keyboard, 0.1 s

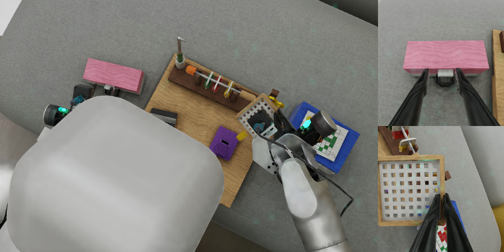R 163 846 157, -6 68 73, 70 -49 52, 4. L -178 941 227, 24 50 83, 97 -5 -24, 32. Camera 1007, 0 99 16, 100 0 0

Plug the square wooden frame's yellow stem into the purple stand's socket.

R> a16 f9 w7 i1 q7 l4 x4
